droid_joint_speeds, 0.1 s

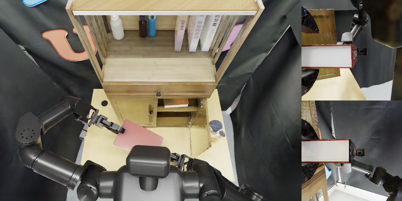R joints 30 -54 25 -122 78 -21 -46, 194 -31 369, 35 88 33, -12 -30 95, 38. L joints 48 118 35 -104 -58 -64 51, 272 158 450, -35 -87 -34, 13 31 -94, 69. Camera -19 -11 1423, 45 1 -89, 1 -100 -1

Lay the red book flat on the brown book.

[-0.01, 0.00, 0.00, 0.01, 0.00, 0.00, 0.00, 1.00, -0.01, 0.00, 0.01, 0.03, -0.03, -0.02, 0.03, 0.34]
